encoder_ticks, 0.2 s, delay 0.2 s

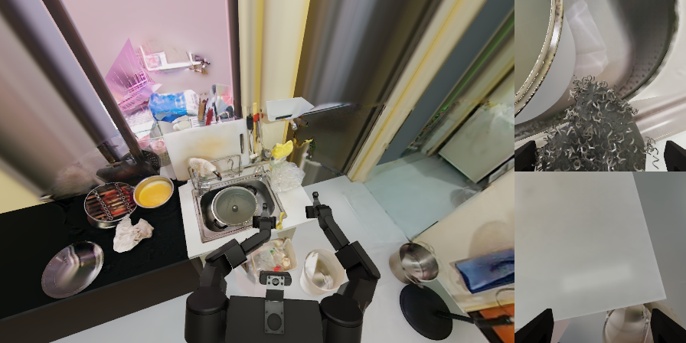R joints -44 34 45 -81 -49 -20 67, 572 -248 95, 49 9 -87, 18 -98 0, 64. L joints 39 -5 -59 76 28 55 -66, 525 24 31, 53 2 -85, 3 -100 0, 84. Camera -76 65 1231, 63 1 -78, 5 -100 3
1550,2435,2561,1124,1494,1826,2807,64,2490,1996,1377,2917,2367,2678,1298,84

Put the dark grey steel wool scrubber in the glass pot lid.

1550,2435,2561,1124,1494,1826,2807,65,2479,1998,1382,2906,2376,2676,1303,71
